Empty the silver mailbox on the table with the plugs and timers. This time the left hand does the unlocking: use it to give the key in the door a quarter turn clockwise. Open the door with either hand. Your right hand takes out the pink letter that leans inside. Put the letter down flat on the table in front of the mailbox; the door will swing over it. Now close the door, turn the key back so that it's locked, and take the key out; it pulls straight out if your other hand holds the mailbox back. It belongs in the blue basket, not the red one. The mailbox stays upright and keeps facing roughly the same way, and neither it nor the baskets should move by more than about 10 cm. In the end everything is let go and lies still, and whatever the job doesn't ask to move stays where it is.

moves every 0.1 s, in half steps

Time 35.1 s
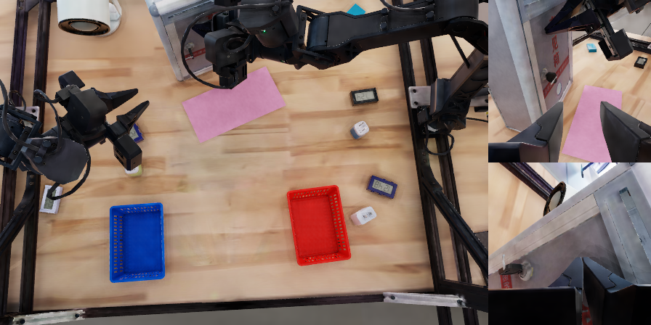C578 R479659346414534538497422562000 L454661312569533564567502426026

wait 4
R512504497508496501514 L505502508496492502505
R527510492516492501509 L513504515492484501505
R539518487524488504519 L523504522488474503500
R545518487530486506512 L526508526486470503500
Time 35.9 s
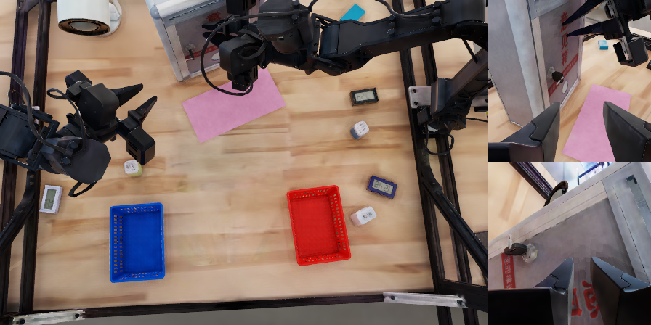C578 R485661345412528537495415552016 L457661315560538570576499435030

R543522493532484504520 L528510530484468503500
R536522496530484504514 L528510530482466501500
R532522502528484504519 L528510528482466501500
R530524504526484504513 L528512528484466501500
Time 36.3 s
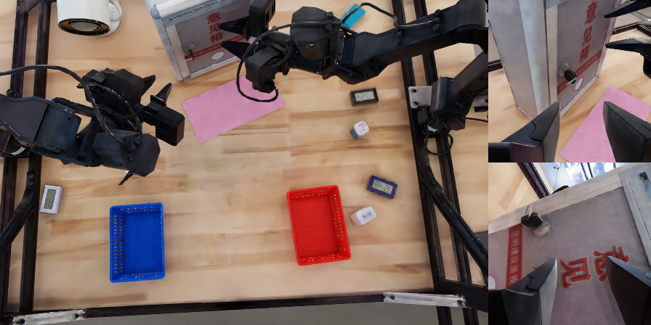C578 R492665346407518532493406534039 L463664320542547577589493456030

R528522508526486504518 L528512528484468503500
R526522506526486504512 L528512526484466501500
R522522505524486504516 L526512526484466501500
R522520505522488503510 L524512526486466501500
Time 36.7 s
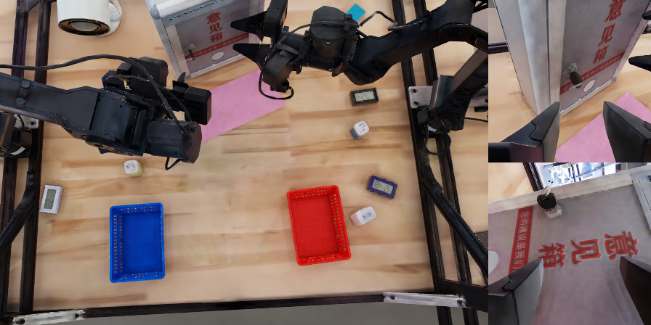C578 R497670348404511525494402517059 L468666325523556580597491479030

R520518505520488503513 L524512526486466501500
R518516505518490501509 L523512524486468501500
R510512501510494501505 L513508515490480499500
R508508501508494501507 L511508511492482501500
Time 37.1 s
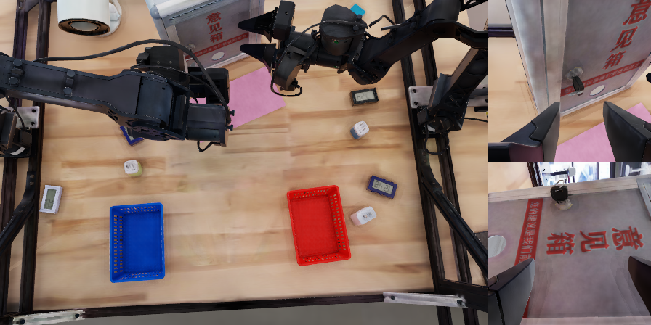C578 R500672349402507521494400507071 L472668329508562578600491498030

R508508501508494501506 L513508509492480501500
R508508501508496501500 L511508513492480499500
R504504498506496500500 L505506510494486500500
R504504498 L508504507494490500500
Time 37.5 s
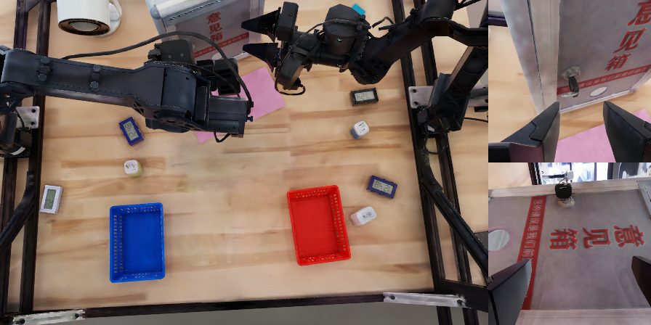C578 R502673350402506519495400503075 L475670331499566575599491510030

R502504500504498500500 L506504506494488500500
R502502496 L506506506494488500500
R502502498 L506504506496488500500
R502504498502498500500 L506504506496488502500
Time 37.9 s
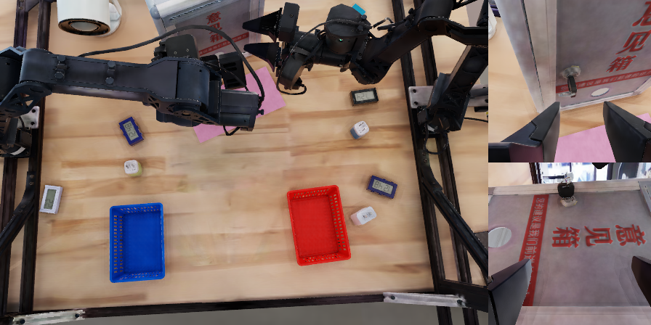C578 R502674350402505518495400501075 L476671332492569572598492518030

L504504504496490502500
L502502502
hold
hold
